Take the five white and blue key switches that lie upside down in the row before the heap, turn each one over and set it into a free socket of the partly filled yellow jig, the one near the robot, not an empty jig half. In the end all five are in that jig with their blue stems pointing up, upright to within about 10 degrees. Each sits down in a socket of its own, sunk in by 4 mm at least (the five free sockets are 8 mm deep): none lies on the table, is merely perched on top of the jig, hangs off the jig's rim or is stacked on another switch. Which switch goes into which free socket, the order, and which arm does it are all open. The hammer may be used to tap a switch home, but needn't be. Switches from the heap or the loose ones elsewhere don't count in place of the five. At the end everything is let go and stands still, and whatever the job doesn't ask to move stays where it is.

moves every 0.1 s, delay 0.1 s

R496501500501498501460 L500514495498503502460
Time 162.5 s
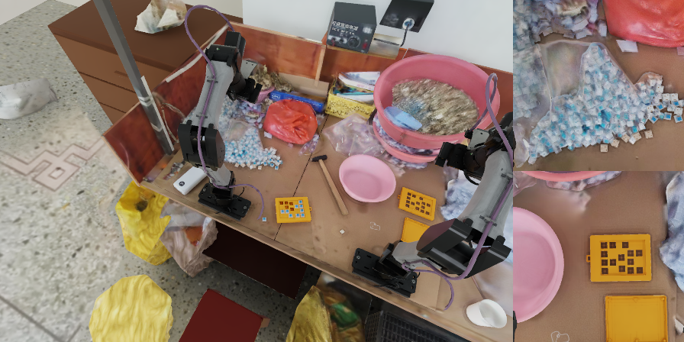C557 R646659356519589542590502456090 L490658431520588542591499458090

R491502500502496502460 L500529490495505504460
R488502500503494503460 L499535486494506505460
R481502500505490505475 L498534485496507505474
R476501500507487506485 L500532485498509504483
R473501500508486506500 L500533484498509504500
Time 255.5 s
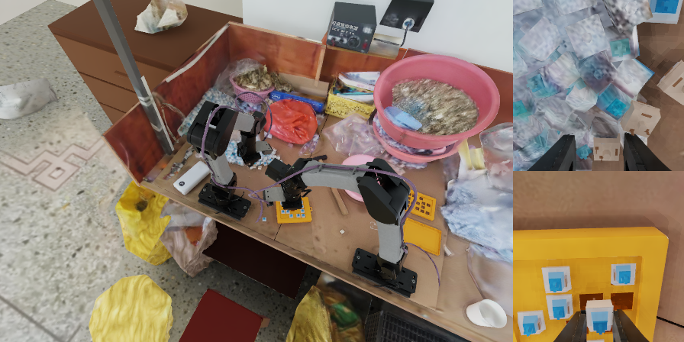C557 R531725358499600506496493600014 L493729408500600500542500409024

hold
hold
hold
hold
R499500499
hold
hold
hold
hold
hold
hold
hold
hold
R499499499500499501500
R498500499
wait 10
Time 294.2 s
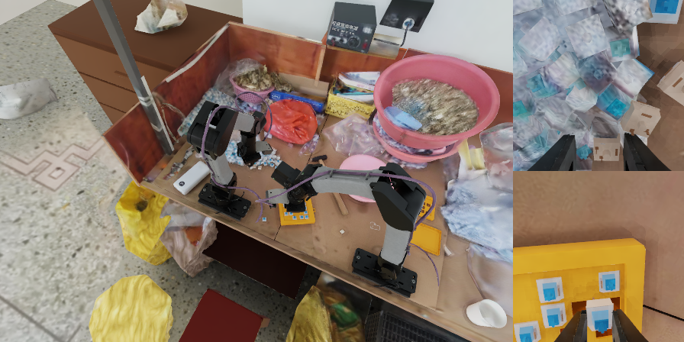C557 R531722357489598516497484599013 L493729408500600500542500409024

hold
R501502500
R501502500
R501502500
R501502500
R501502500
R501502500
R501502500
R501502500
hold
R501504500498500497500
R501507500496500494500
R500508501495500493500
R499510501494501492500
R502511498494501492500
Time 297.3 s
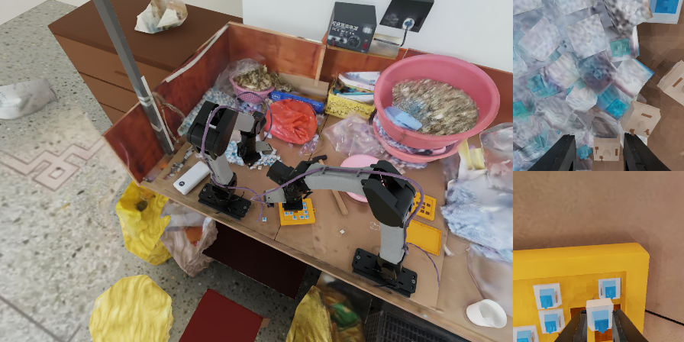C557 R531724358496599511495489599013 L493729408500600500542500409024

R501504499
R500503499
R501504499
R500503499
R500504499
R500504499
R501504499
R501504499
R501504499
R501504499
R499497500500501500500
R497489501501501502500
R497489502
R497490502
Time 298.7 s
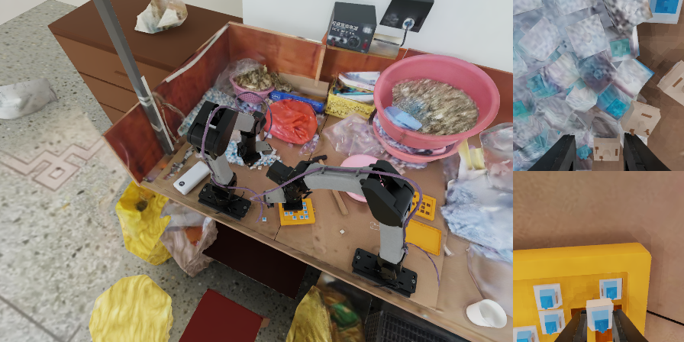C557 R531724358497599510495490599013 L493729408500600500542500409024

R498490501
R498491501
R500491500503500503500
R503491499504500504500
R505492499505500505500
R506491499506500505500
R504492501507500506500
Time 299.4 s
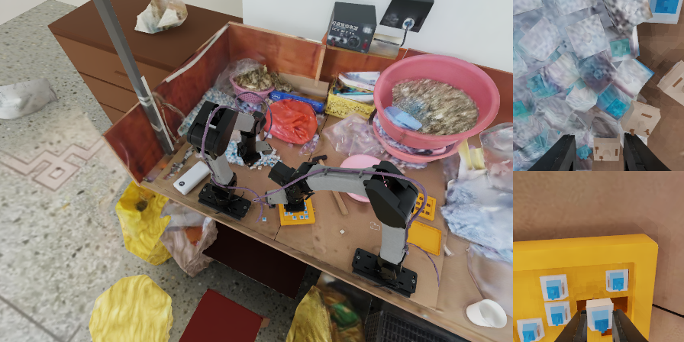C557 R533724357496599511495489599013 L493729408500600500542500409024

R503492502507500506500
R503493502507500506500
R502492502508500506500
R501492503507500506500
R498492504506499505500
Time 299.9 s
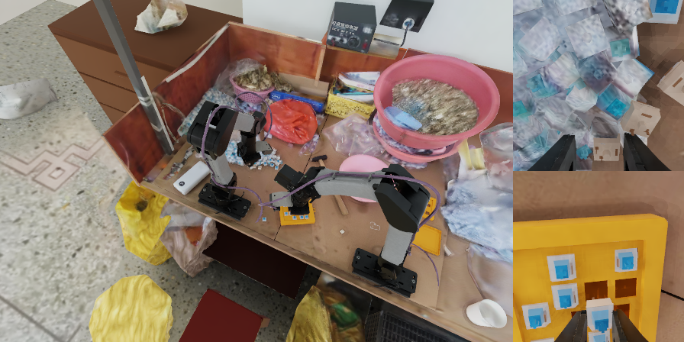C557 R536724355493598516496484599013 L493729408500600500542500409024

R496492505504499504500
R496493504504499503500
R497494503503500503500
R498494503503500503500
R498494503503500503500
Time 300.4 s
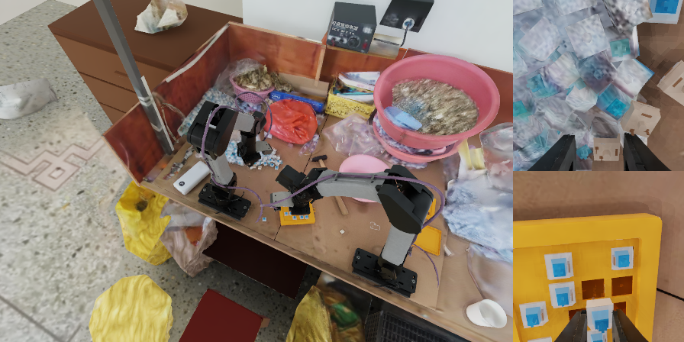C557 R535723356491598518496482598013 L493729408500600500542500409024

R498494502503500502500
R499494502503500502500
R499494502502500502500
R498494502502500502500
R498494502503500503500
R498494502503500503500
R498494502502500503500
R498494502502500502500
R498494502502500502500
R498494502503500503500
R498494502503500503500
R498494502502500503500
R498494502502500502500
R498494502502500502500
R498493502503500503500
R498493502503500503500
R498493502503500503500
R498493502502500503500
R497496501500500500500
R497500501498500497500
R496502500497500496500
R496506499496500494500
R500509497496500494500
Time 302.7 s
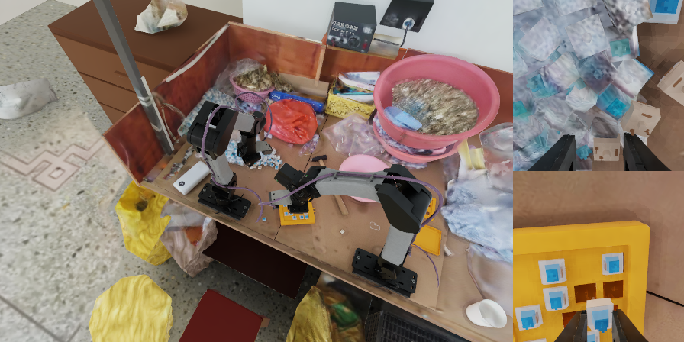C557 R534722357491598518496482598013 L493729408500600500542500409024

R502508496496500495500
R502506497498500496500
R501503498
R500503499
R500503500
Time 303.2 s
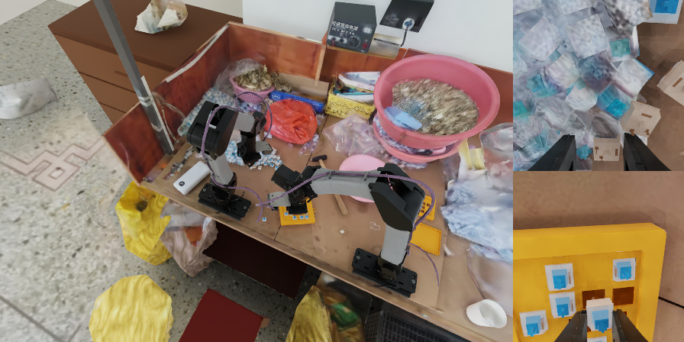C557 R534724356495599515494485599013 L493729408500600500542500409024

R500503500
R500503500
R500502500
R500502500
R500502500
R501503500
R501503500
R500503500
R500502500
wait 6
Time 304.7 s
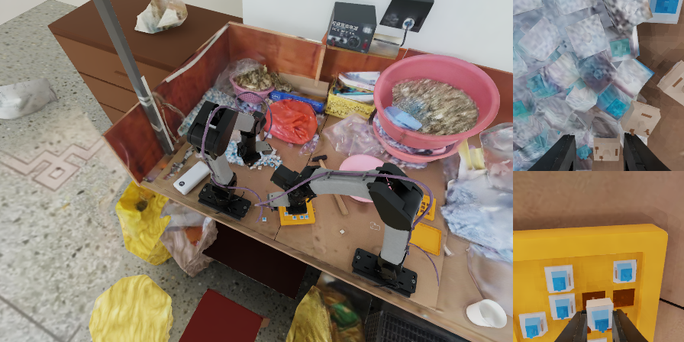C557 R534724356496599515494485599013 L493729408500600500542500409024

hold
hold
hold
R500501500
R499502500
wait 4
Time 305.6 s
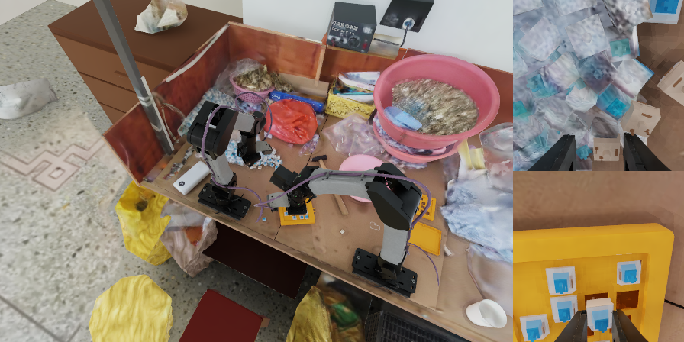C557 R534725356497599514494486599013 L493729408500600500542500409024

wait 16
R500500499
hold
hold
hold
hold
hold
hold
hold
R501502499
R501504499499500499500
R502505499
R503506498
R502505499
R502505499
R503505498
R503505498
R503505498
R503505498
R503505498
R503505498
R503504498
R503504498
R503504498
R503504498
R503504498
R503504498
R503504498
R503504498
R503504498
R501496499500500500500
R499488501502500502500
R499488501
R499488501
R499488501
R499488501
R499488501
R499488501
R499489501
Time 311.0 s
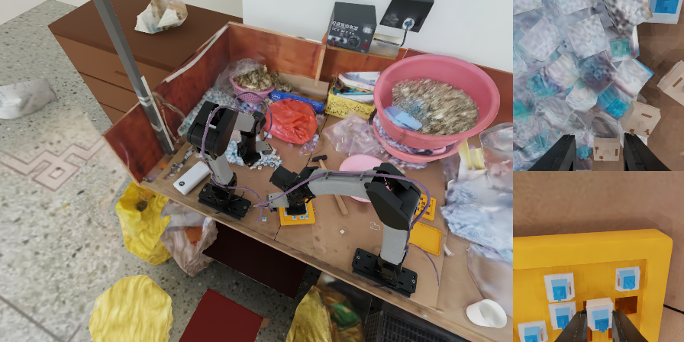C557 R533725356496599515494485599013 L493729408500600500542500409024

R499490501
R499494501
R500498500
hold
R499498500
R499498500
hold
R499498501
R499498501
R499498501
R499498501
R499498501
R499498501
R499498501
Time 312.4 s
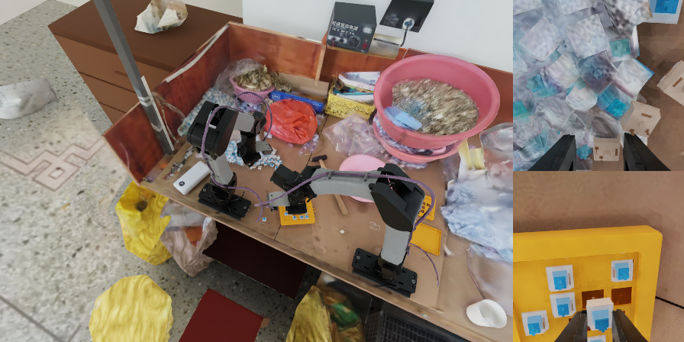C557 R533723356495599516494484599013 L493729408500600500542500409024

R499498501
R499498501
R499498501
R499498501
R499498501
R499499501
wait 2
R500500500
R500500500501500502500
R501500499502500503500
R502502498503500505500
R501505499501500502500
R499507501499500500500
R497508502498500498500
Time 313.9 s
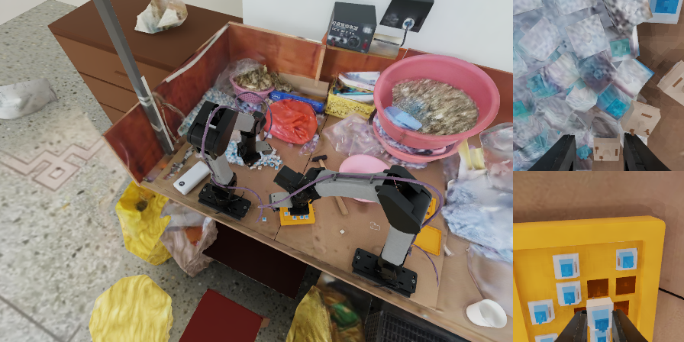C557 R535722355493598517495482598013 L493729408500600500542500409024

R497509502497500497500
R498511501497500496500
R500514500496500495500
R502513498496500496500
R502512499497500496500
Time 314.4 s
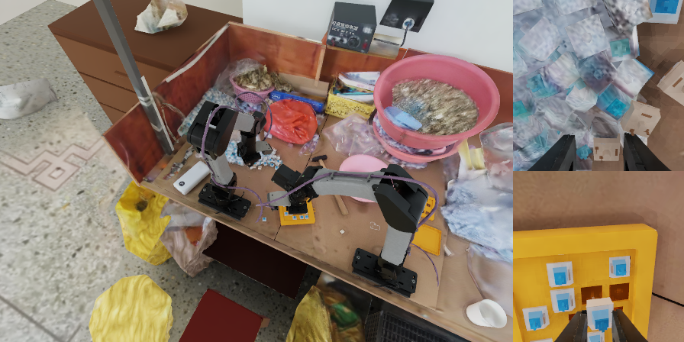C557 R533722356494598517495483598013 L493729408500600500542500409024

R502510499498500497500
R501510499498500498500
R500510499498500498500
R501510500498500498500
R501510499498500498500
R501510499498500498500
R501510499498500498500
R501510499498500498500
R500510499498500498500
R500509500
R500506500
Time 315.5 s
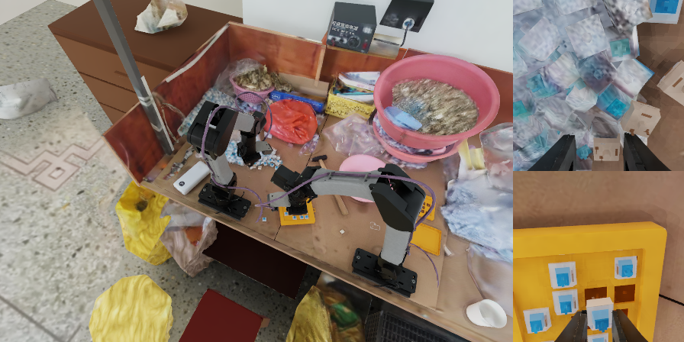C557 R534724355496599515494484599013 L493729408500600500542500409024

R499503501
R499502501
R499502501
R499502501
R499502501
R499502501
R499502501
R498502501
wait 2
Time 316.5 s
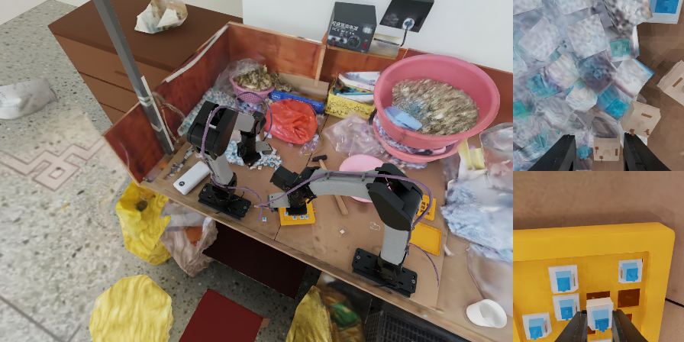C557 R534725355497599515494485599013 L493729408500600500542500409024

hold
hold
R500500500
R500501500
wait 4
R500502499499500499500
R501503499
R501503499
hold
hold
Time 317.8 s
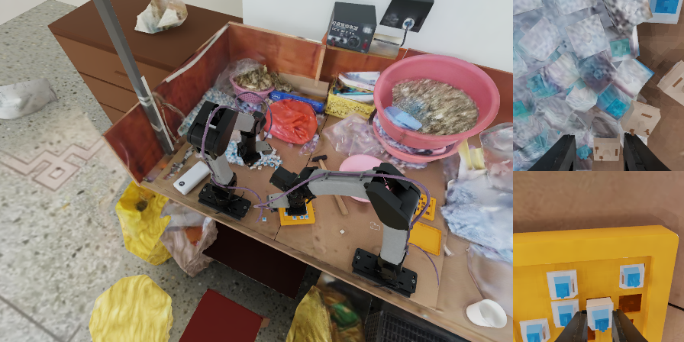C557 R534726355497599514494486599013 L493729408500600500542500409024

hold
R501500499
R501502499
R501502499
R501502499
R501502499
R501502499
R501501499
R502501499
R502501499
R501501499
R501501498
R501501498
R502501499
R502501499
R502501499
R501501499
R501501499
R501501499
R502501499
R501501499
R501501498
R501501498
R502501499
R502501499
R502501499
R501501498
R501501498
R501501499499500499514 L499500499500502500500
R502501499499500499507 L499500497
R501501499 L499500497500503500484
L499500497500502500484
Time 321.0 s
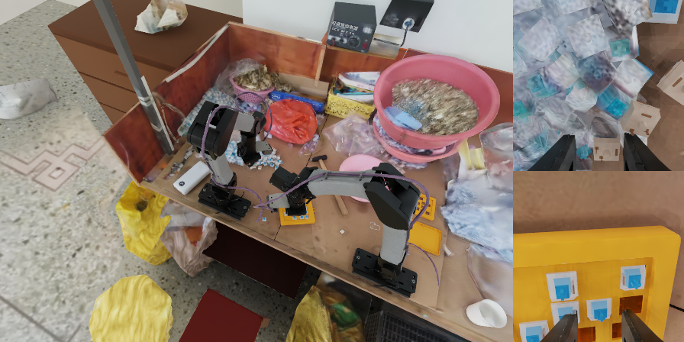C557 R534726355498599514494486599022 L493729408500600500542500409020

L498500498500502500493
L498500498
L499500498
L499500498
L499500497500501500504
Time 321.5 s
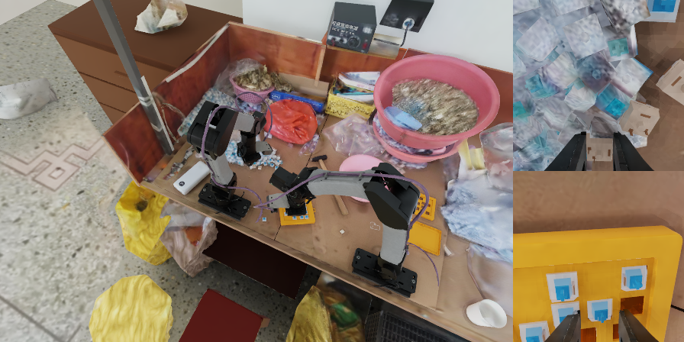C557 R534727355498599514494486599020 L493729408500600500541500409013

L499500498500501500490
R499494500 L499500498
R498490501 L499500498500501500504
R497484502 L499495498
R497480502 L499491498
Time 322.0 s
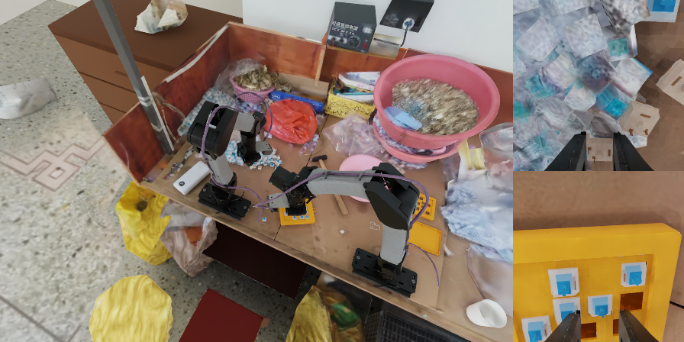C557 R534725355499599513494487599020 L493729408500600500541500409013

R498479501501501505506 L500485497497499497500
R500477500501502510506 L501481497494497493500
R502472499502504517500 L507474495489495488500
R503465500504506524500 L512470491485493484500
R502462503505507528500 L520467483482493481500
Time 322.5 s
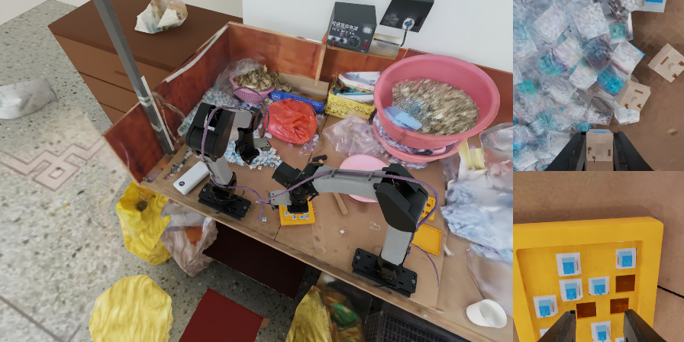C557 R535720355492599513497487599025 L493724408506600495545492411013

R500462504505507530500 L524466477480492480500
R499463505505506531500 L529466470478492480500
R500464504505506531500 L532465467477490479500
R502463504505506532500 L537464464477489479500
R503461504505505532500 L540462462477488479500
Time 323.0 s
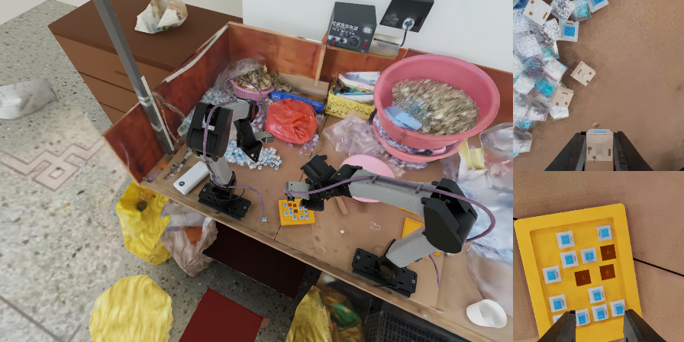C557 R541708354464592518512485598025 L501714401529593476548464420013

R503461504505505531500 L541462464479488480500
R502463503506504529500 L541462466480488481500
R500468502505502525500 L535467472482489484500
R501469502505502524500 L534469472482489485500
R503468503505502524500 L535470471482489485500
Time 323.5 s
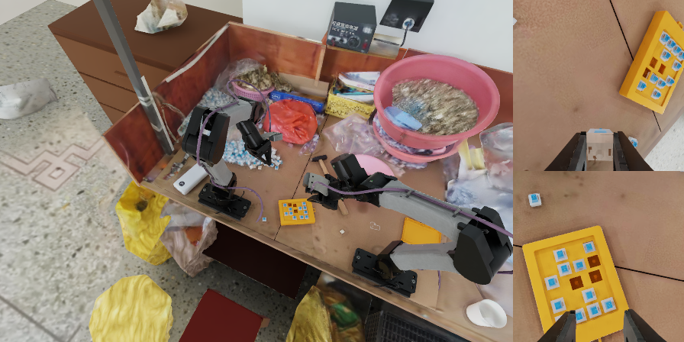C557 R547698355441577526525487596025 L514703390550578463546440435013

R504470502505502523500 L533473471483490485500
R504468501506502523500 L534473472483490485500
R504467501506502524500 L536473474482489485500
R505468501506502522500 L536473477483490485500
R506466501507502523500 L537471477483490484500
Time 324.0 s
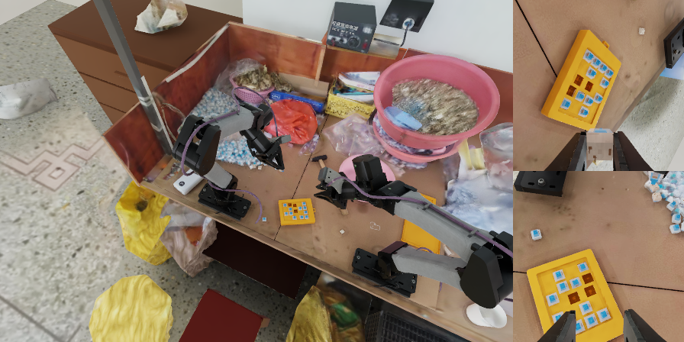C557 R552691355427561532534492594025 L525696378564563456541423451013

R506465501507502523500 L538470478483489484500
R506468500507502522500 L536471480484490484500
R505468500507501521500 L538468482483490483500
R503470499507500519500 L539466484483490483500
R503472499506500517500 L537465485485491484500
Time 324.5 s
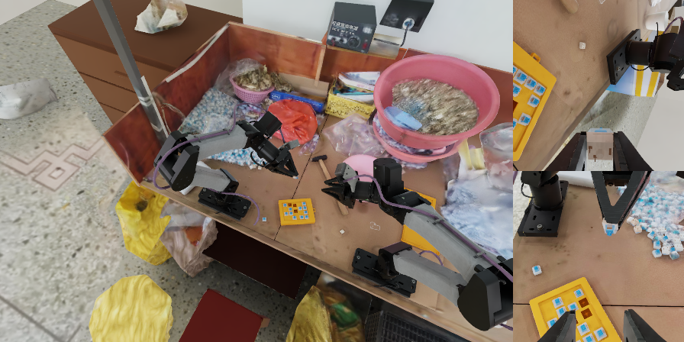C557 R557684355419544538541497591025 L534690368575547454535412467013

R502474499506500515500 L534464489487491484500
R501477499507500513500 L531466495490490485500
R501480499507499511500 L526470498492491486500
R500482499506499509500 L522472500494492487500
R500484500506500507500 L518473501496493488500
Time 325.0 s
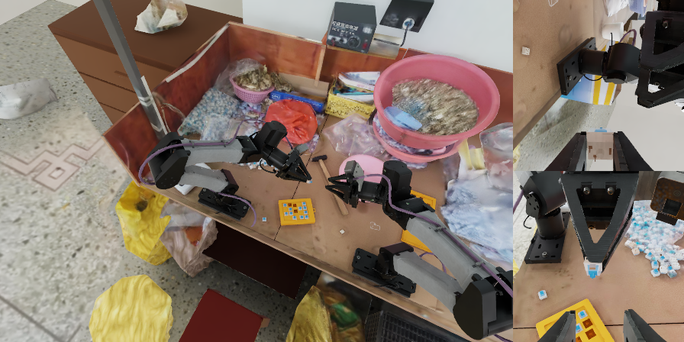C557 R559679355414531541544503590025 L544684360583529453525404487013

R500486499506500506500 L515476501497494489500
R501487499507500505500 L513480500498495490500
R501488499507500505500 L512482499498495491500
R501489500506500504500 L510485500499496492500
R500490500506499504500 L510485500499496492500
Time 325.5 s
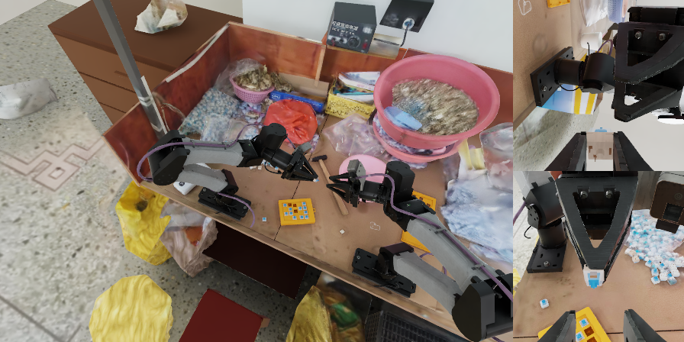C557 R559677355413527542544504590025 L548679359587521456520402493013

R500490500506499503500 L509486501499496492500
R500491500506499503500 L507487500499497493500
R500492500506500502500 L506488502500498494500
R500492500506500502500 L505489502501498494500
R500492500506500502500 L504490502501499494500
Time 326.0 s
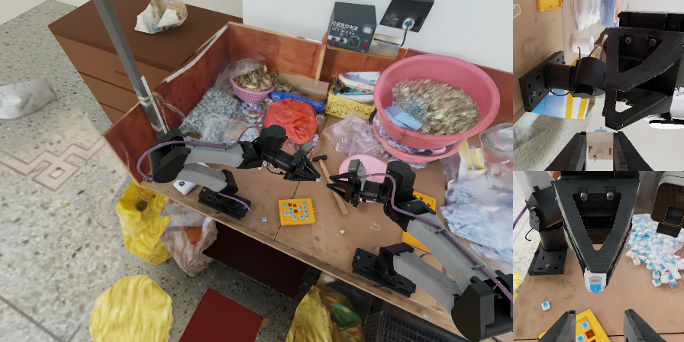C557 R559677355413526541544505590025 L550678358589518458518402496013

R500492500506500502500 L504490501501499494500
R500492500506500502500 L503491501501499495500
R500492500506500502500 L503492501501499495500
R500493500505500502500 L503492501502499495500
R500495500504500501500 L502492500502499495500
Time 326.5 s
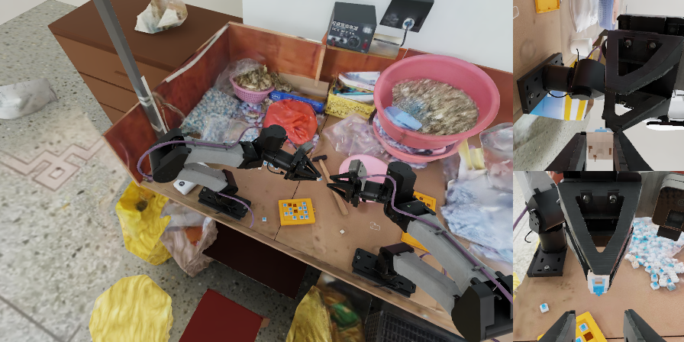C557 R559676355413524542544503590025 L550678358589517458517402497013

R500497500 L502492500502500495500
L502492500502500495500
L502492500502500495500
L502491500502500495500
L502492500502500495500
L502491500502500495500
L502491500502500495500
L502491500502500495500
L502492500502500495500
L502491500502500495500
L502492500501500495500
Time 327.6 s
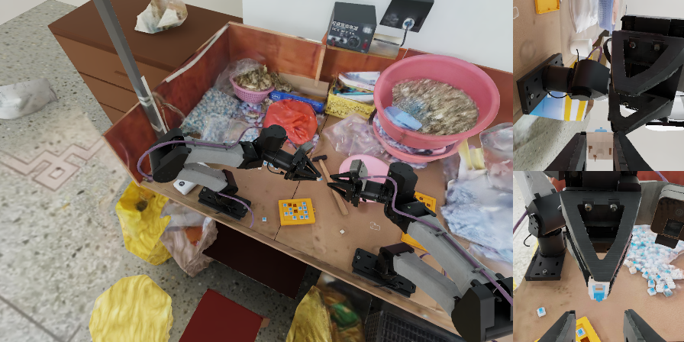C557 R559675355412522543544501590025 L550677358589517458517402496013

L502493500501500495500
L502493500501500496500
L502494500501500496500
L502494500501500497500
L502494500501500497500
